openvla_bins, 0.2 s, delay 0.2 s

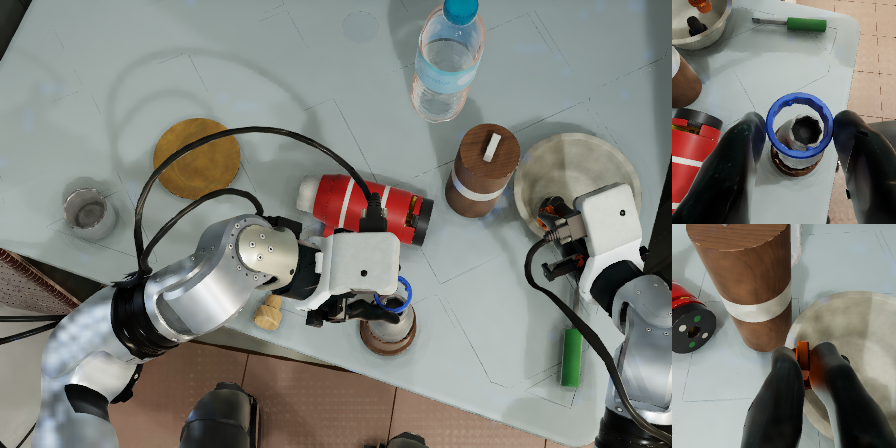R 221 -8 877, -35 -59 73, 92 -35 16, 5. L 51 63 804, 75 25 62, -8 95 -29, 35. Camera 937, 0 -30 -95

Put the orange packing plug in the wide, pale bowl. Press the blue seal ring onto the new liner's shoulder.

131 130 142 129 130 132 0 128 128 128 128 128 127 83
